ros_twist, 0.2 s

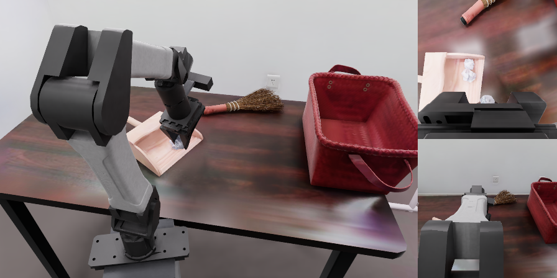R 240 -98 81, 31 -21 -93, -59 -81 -1, 26. Camera -345 -101 550, 78 -10 -62, -12 -99 0

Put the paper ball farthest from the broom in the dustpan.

twist: {linear: {x: 0.139, y: 0.138, z: -0.076}, angular: {x: 0.00, y: 0.03, z: -0.01}}
gripper: {position: 0.000}
